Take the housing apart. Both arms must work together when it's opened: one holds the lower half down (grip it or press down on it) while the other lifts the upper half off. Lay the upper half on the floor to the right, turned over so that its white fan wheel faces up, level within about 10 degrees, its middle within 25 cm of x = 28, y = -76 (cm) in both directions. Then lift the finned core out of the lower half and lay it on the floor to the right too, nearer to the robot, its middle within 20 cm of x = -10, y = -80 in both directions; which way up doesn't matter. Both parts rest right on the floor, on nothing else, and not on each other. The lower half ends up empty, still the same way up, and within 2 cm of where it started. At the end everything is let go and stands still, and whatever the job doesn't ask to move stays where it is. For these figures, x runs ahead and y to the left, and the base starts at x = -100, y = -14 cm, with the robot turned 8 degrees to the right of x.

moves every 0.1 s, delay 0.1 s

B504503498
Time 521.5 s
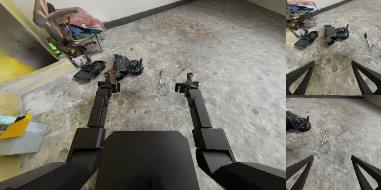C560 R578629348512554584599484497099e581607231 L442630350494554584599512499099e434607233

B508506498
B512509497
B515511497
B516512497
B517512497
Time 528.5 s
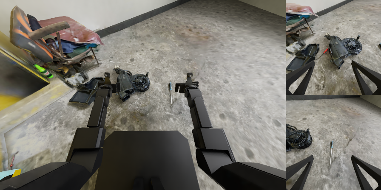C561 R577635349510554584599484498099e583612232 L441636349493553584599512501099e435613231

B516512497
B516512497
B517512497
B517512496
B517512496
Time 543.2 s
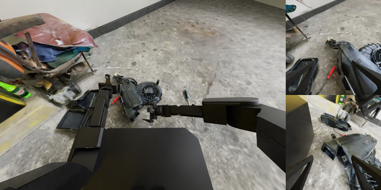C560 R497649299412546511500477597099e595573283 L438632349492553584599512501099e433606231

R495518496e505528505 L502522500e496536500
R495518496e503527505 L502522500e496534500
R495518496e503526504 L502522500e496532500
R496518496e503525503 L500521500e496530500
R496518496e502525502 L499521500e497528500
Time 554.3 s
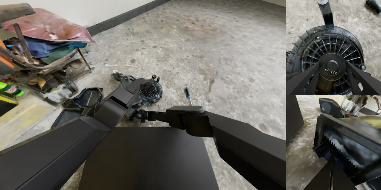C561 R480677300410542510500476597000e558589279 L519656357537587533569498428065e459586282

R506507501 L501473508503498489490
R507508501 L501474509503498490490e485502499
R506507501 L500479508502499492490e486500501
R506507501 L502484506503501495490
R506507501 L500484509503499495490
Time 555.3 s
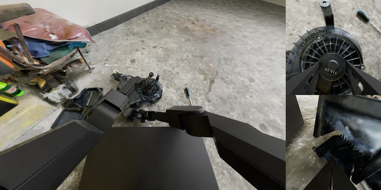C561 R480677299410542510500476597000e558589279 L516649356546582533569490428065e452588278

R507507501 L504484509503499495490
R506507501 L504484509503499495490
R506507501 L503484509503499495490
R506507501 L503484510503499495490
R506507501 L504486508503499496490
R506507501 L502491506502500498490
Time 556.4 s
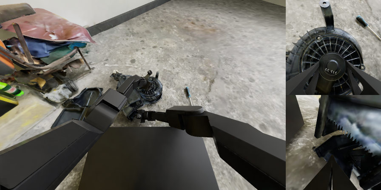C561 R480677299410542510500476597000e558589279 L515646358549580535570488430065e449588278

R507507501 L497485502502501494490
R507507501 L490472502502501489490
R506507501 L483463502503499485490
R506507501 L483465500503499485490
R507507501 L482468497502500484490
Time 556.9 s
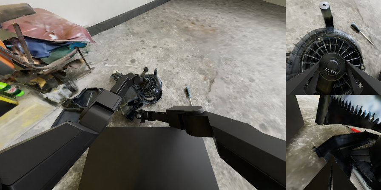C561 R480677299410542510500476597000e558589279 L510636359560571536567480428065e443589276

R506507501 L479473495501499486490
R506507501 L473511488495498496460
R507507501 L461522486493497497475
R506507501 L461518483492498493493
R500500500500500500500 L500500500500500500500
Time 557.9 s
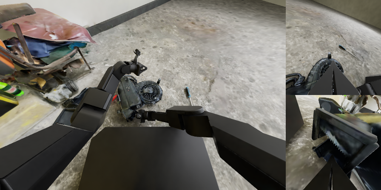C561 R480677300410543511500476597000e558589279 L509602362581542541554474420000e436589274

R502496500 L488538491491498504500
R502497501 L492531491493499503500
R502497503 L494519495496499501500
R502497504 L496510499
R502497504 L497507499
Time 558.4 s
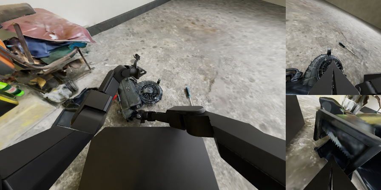C561 R480677299411544510500476597000e559589279 L508609360580545539555469423000e436590272

R502497504 L497505500
R502498505 L498503499
R501498505 L498503500
R500498504 L499503500
R500499502 L499502500
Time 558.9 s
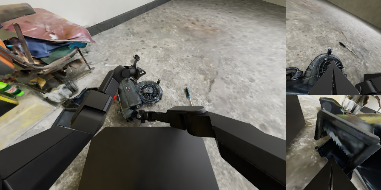C561 R481677298410543510499477597000e560589279 L507611360580546539556469423000e436590272

R501501502
R500501502
R500501502 L501511494499500506540
R500502501 L501522489497500512540
R501502501 L505524483497501513540
L507521484498502513540
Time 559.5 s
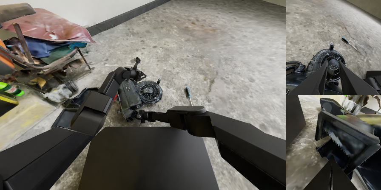C561 R481677298410543510499477597000e560589279 L505618358573557539561473425037e436591270

L509518484499502512540
L510518485499502512533
L511520483498502512516
L511520484498502512505
L514509489499502506500
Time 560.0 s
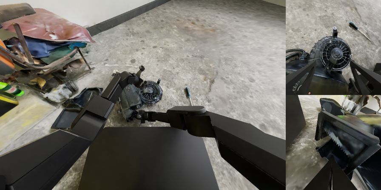C561 R481677298410543510499477597000e560589279 L503632350552578535567488427091e437593268

L517506490499502504500
L515508491500502506500
L516510488499502506500
L516505490499502503500
L516502493500502501500
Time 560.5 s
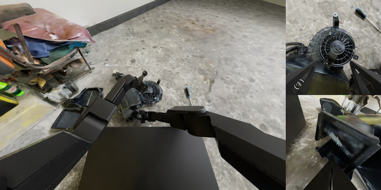C561 R481677298410543510499477597000e560589279 L503638347543584533568493427090e438594267

L513502495500502502500
L514503494500502502500
L515504493500502502500
L514504493499502502500
L514505493499502502500
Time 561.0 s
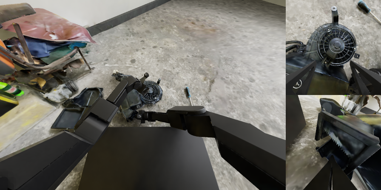C561 R481677298410543510499477597000e560589279 L504641345538587532568497427090e439594267

L513504494499501502500
L513503495
L513501496
L512500497
L511500497
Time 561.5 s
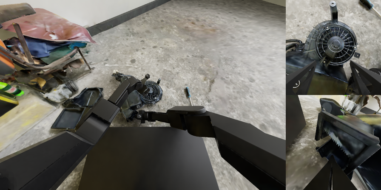C561 R481677298410543510499477597000e560589279 L504642344535588531568498427091e441594267

L511500497
L511500497
L509500497
L505501499
hold
hold
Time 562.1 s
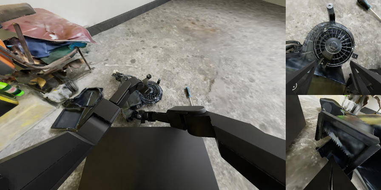C561 R481677298410543510499477597000e560589279 L507642343536588530567498426091e442594267

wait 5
R500502500 L508508506502501500500
R500503500 L515516513503502500500
R501505501 L517521513501502500500
R502506502500501498500 L514516516501501500500
R500504502 L505511510
R498503500 L502512506
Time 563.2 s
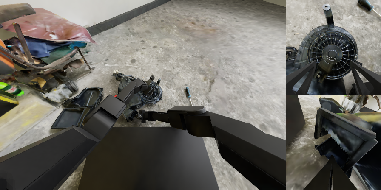C561 R482677299410543510500476597000e560589279 L514649348537587532566500425091e448592272

R498504500 L503512508
R498504501 L503507507
R498505502 L504505506
R499505502501500498500 L503506507
R500505502 L502507507
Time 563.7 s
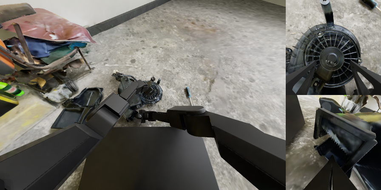C561 R481677299410543510500476597000e560589279 L516655349537587532566499425091e451591275

R500505501 L501503506
R500505501 L501502505
R500505501 L501503506
R500505501 L502504507
R500505501 L502504507
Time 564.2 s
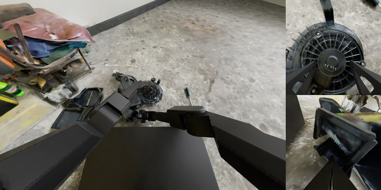C561 R481677299410543510500476597000e559589279 L517657351537587532566499425091e453589277

R500505501 L501504505
R500505501 L499504501e498496506
R500505501 L498504500e496498504
R500505501 L495504500
R500505501 L494503501
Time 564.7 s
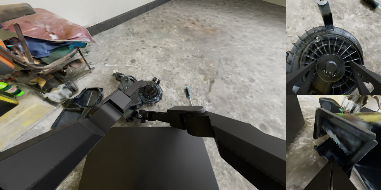C561 R481677299410543510500476597000e559589279 L519657352537587533566500425091e455587280

R500505501 L493503501
R500505501 L495502502
R500505501 L496502502
R500505501 L497502501
R500505501 L496503501
R500505501 L496503501
R500505501 L495503501
R500505501 L494503501
R500505501 L493502501
R500505501 L492503501
R500505501 L492502502501499500460
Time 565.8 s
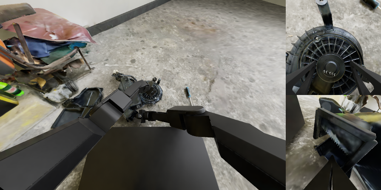C561 R481677299410543510500476597000e559589279 L519657352538587532565500424091e455587280

R500505501 L492502502501499500460
R500505501 L493501502500499500460
R500505501 L495501501500500500460
R500505501 L495501501501500500460
R500505501 L494501501500499500460
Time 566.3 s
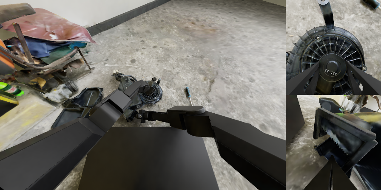C561 R481677299410543510500476597000e559589279 L518657352538587533566500425065e455587280

R500505501 L494501501
R500505501 L495501502
R500505501 L495501502
R501505501 L496501502
R500505501 L496501502
R501505501 L496501502
R500505501 L496501502
R500505501 L496501502
R501505501 L496501502
R500505501 L496501502
R501505501 L496501502
R500505501 L496501502
R500505501 L496497503500499499490
R500505501 L496494504500499498490
R501505502 L497493505
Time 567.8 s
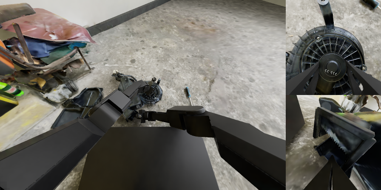C561 R481677299410543510500476597000e559589279 L518657352538587532565500424065e454588280

R501505501 L498490507501498497490
R501505501 L498487508501498496490
R501505502 L499488508501498496490
R501505501 L500487508501498495490
R501505502 L500485509501498494490
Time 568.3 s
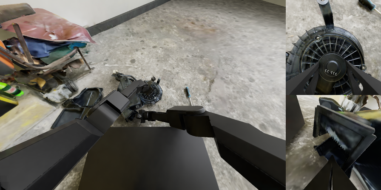C561 R481677299410543510500476597000e559589279 L517655351540586532565498424065e452588279

R502505501 L500486509501497495490
R502505502 L500486508501497495490
R502505502 L501484509501497494490
R501505501 L501484509501497494490e494499503
R502505501 L502485508501498494490e494499503
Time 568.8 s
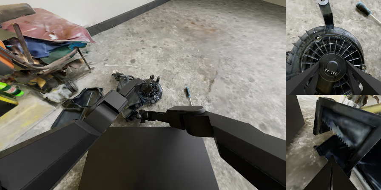C561 R481677299410543510500476597000e559589279 L516652353544584532566494425065e450588278

R502505502 L502486507501499495490
R502505501 L503486508502498495490
R502505502 L503487509502498496490
R502505501 L504489508502498496490
R502505502 L504489508502498496490
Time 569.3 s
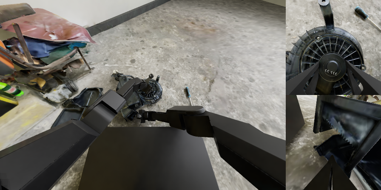C561 R481677299410543510500476597000e559589279 L515650353547582532566492425065e447588278

R502505501 L504489508501498497490
R502505502 L504489508501498497490
R502505501 L505491507501499497490
R502505501 L505494505
R502505501 L505494504
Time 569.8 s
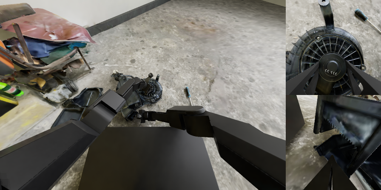C561 R481677299410543510500476597000e559589279 L515649354548582533566491426065e447588278

R502505501 L505495503
R502505501 L505496502
R502505502 L505497502
R502505501 L504497502
R502505501 L502498502
R502505501 L501499502
R502505502 L501498502502501500490
R502505502 L500497501502502500490
R502505502 L500496501503503500490
R502505501 L501494501503504500490
R501505501 L502494502503503500490
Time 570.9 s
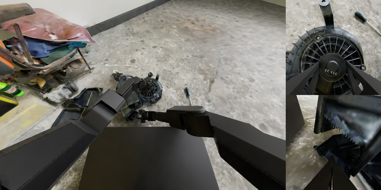C561 R481677299410543510500476597000e559589279 L515648354549581533566490426065e447588278

R502505502 L502494503503502500490
R502505501 L502494503503502500490
R502505501 L502495503503502500490
R502505502 L502494503503502500490
R501505501 L502495503503502500490
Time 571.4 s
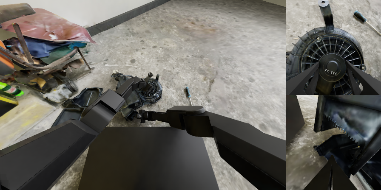C561 R481677299410543510500476597000e559589279 L515648354549580533566491425065e446588278

R502505501 L502495503
R501505502 L502496502
R502505501 L503496502
R502505501 L503497502
R501505501 L503498502
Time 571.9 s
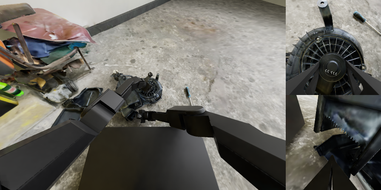C561 R481677299410543510500476597000e559589279 L515647354550580534565491425064e446588278

R501505501 L501499502
R501505501
R502505501
R501505501
R502505501 L499497501500500499490
R502505501 L498494502500499498490
R502505501 L499491502500499496490
R502505501 L500490502501499495490
R502505501 L500492501500499496490
R501505501 L500493500500499496490
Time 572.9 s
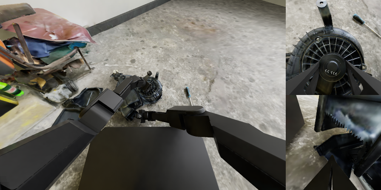C561 R481677299410543510500476597000e559589279 L514644355551579535565491425064e444588278

R502505501 L499492500500499495490
R502505501 L498493499500499495490
R502505501 L500493498500500495490
R502505501 L500495498500500496490
R501505501 L500494499500499495490
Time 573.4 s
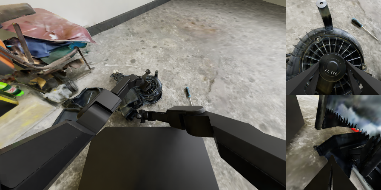C561 R481677299410543510500476597000e559589279 L512641356555576535565488425065e442588277

R502505501 L499493499500499495490
R502505501 L499492499500499494490
R501505501 L498494498499500495490
R502505501 L499493498499500495490
R502505501 L498494499500499495490
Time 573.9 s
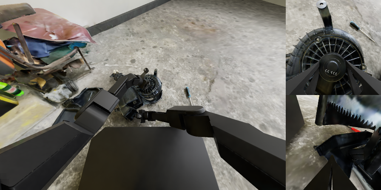C561 R481677299410543510500476597000e559589279 L511638356558573536565485425065e440588276

R502505501 L498494499500499495490
R502505501 L498494498500499495490
R502505501 L498493498500499494490
R502505501 L498494498499499494490
R502505501 L498494498499499494490
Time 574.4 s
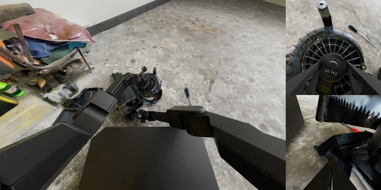C561 R481677299410543510500476597000e559589279 L509634357561570537564483425065e438588275

R501505501 L499495497499499495490
R501505501 L499495497500500495490
R501505501 L499495496500500495490
R502505501 L498494497499499494490
R502505501 L498493498499499494490
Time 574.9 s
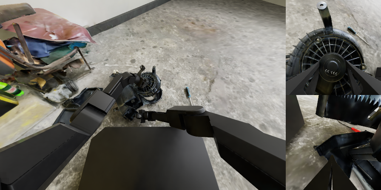C561 R481677299410543510500476597000e559589279 L507632357564568537564481425065e436588274

R502505501 L499494497499499494490
R502505501 L500496496500500494490
R501505501 L501498496499500495490
R501505501 L503500496499500497490
R502505501 L503500497499499497490
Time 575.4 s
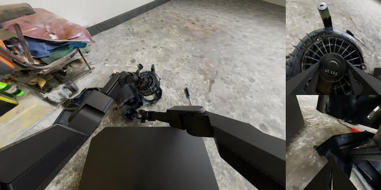C561 R481677299410543510500476597000e559589279 L505629357566565537563478426065e434588273

R502505501 L504500497499499497490
R502505501 L504500496499500497490
R502505501 L503501496499500497490
R502505501 L504502496
R502505501 L504503496
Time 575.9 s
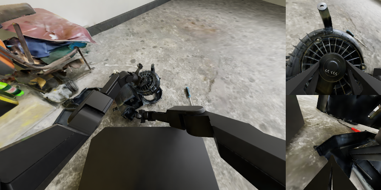C561 R481677299410543510500476597000e559589279 L505628357567564538563478426065e434588273

R501505501 L504504496
R502505501 L503505497
R501505501 L501506498
R502505501 L501506498
R502505501 L501506498
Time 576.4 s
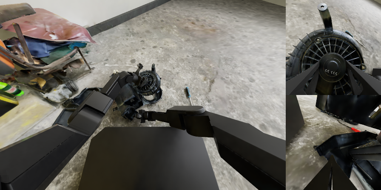C561 R481677299410543510500476597000e559589279 L506628357568563538562477425065e434589273

R501505501 L500505499
R501505501 L499505499
R502505501 L499505500
R501505501 L498504500
R501505501 L499504500
R502505501 L499503500
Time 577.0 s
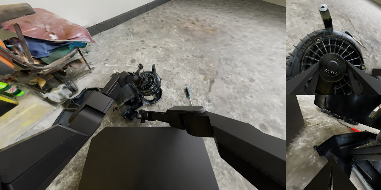C561 R481677299410543510500476597000e559589279 L506628357568563537562476426065e435589273

R501505501 L499503500
R501505501 L499502500
R502505501 L499502500
R502505501
R502505501
R502505501
R502505501 L498499500500500499490
R502505501 L496496500500500497490
R502505501 L493495499501500497490
R502505501 L491496499501500498490
R501505501 L489496499501500498490
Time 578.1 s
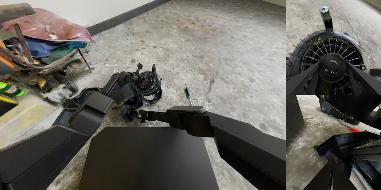C561 R481677299410543510500476597000e559589279 L507627356571560537561473426065e434589272

R502505501 L488495501501499498490
R502505501 L487493502
R502505501 L487488505503500498490
R501505501 L488491504503500499490
R502505501 L489492504
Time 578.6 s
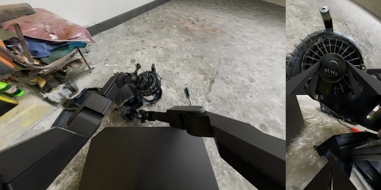C561 R481677299410543510500476597000e559589279 L505626355574557536560469426064e433590271

R501505501 L489490504503500499490
R502505501 L488488503503500498490
R502505501 L488488503503500498490
R502505501 L489489502502500498490
R502505501 L489489502502500498490
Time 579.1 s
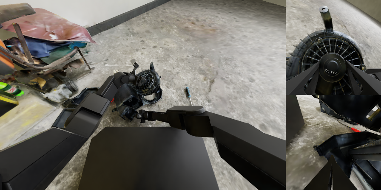C561 R481677299410543510500476597000e559589279 L503623355576554537559467426065e431590270

R502505501 L489490502503500498490
R502505501 L488492501
R502505501 L491491502502500499490
R501505501 L491491502502500499490
R502505501 L489491501502500498490
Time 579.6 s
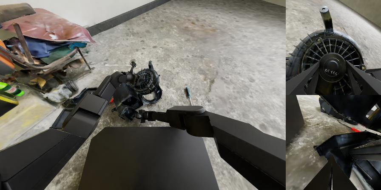C561 R481677299410543510500476597000e559589279 L500620355578550537558465426065e429590269

R501505501 L488490501
R501505501 L489491500502500499490
R502505501 L489492501503500499490
R501505501 L489490501503500498490
R502505501 L490490501502500498490
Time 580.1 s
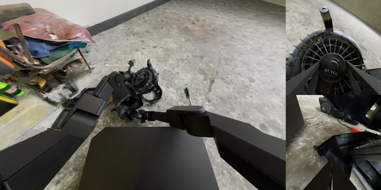C561 R481677299410543510500476597000e559589279 L498618355580547538556463426065e428590268

R501505501 L489489502502500498490
R502505501 L489492501
R502505501 L490492500502501499490
R502505501 L490491500502500498490
R501505501 L489490501503500498490
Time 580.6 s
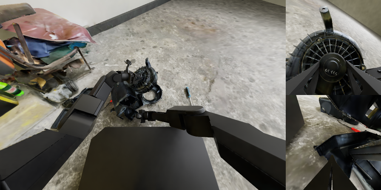C561 R481677299410543510500476597000e559589279 L495615355582543538555461426065e426589267

R501505501 L489491501503500499490
R502505501 L489490501502500498490
R502505501 L490489501502500498490
R501505501 L489490500502500498490
R502505501 L489491500502500498490
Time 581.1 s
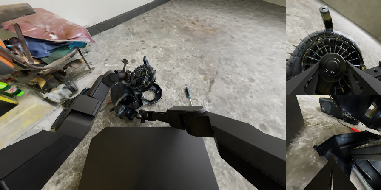C561 R481677299410543510500476597000e559589279 L492613355583539539554459426065e424589266

R501505501 L490491500502500498490
R502505501 L490492500502500499490
R502505501 L490491499502501498490
R502505501 L490491499502501498490
R502505501 L491491499
